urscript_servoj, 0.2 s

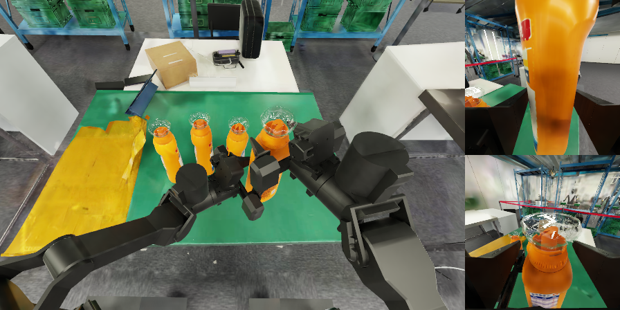R joints 13 58 57 -10 -16 -5, 336 -122 450, 85 49 -18, 50 -87 3, 86. L joints -42 98 48 48 19 0, 330 -119 325, 49 -87 -2, -87 -49 1, 59. Camera 68 -34 762, 57 -2 -82, 1 -100 3
servoj([0.2290, 1.0157, 0.9902, -0.1672, -0.2838, -0.0857]) # right
rq_move(0) # right
servoj([-0.7285, 1.7075, 0.8430, 0.8393, 0.3305, -0.0023]) # left
rq_move(81) # left

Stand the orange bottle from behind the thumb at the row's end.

servoj([0.1921, 0.8907, 0.9726, -0.2811, -0.2885, -0.0853]) # right
rq_move(1) # right
rq_move(201) # left
